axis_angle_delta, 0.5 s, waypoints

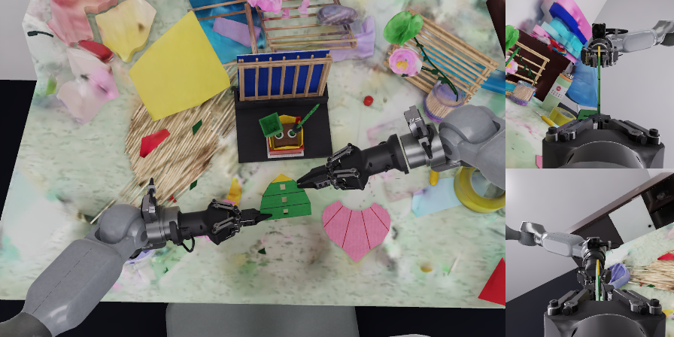R 396 -85 273, -12 94 -31, 86 -5 -51, 13. L 358 -19 200, 1 -100 8, -86 3 51, 2. Camera 124 37 1326, 28 -3 -96, -11 -99 0

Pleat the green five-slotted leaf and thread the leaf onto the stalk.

right position: -0.2 1.7 -0.5; rotation: 0.86 -0.50 -0.11 0.3; gripper: 1.4
left position: 0.0 0.0 0.0; rotation: -0.43 0.80 -0.43 0.1; gripper: 0.0
